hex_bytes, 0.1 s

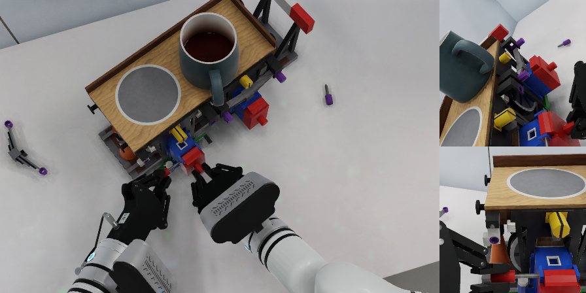R -27 857 223, -49 60 63, 78 -1 62, 12. L -87 824 206, 34 43 83, 45 71 -55, 10. Camera 922, 0 96 30, 100 0 0

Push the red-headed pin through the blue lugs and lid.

800800800800800800FFF81A800821800800800FFF
